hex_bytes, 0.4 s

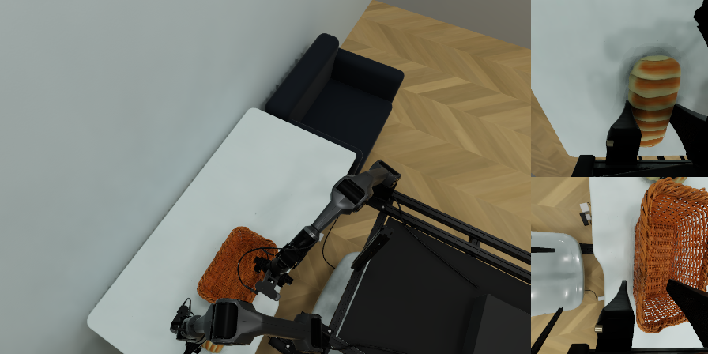R 4 1161 274, -31 95 -2, -85 -27 46, 64. L -214 1264 95, 2 100 0, 51 -1 86, 55. Camera 1280, 0 86 50, 100 0 0

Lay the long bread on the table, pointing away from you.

8AC7FF9887F57F48305C97FE7F97FE7FF80B7FB243
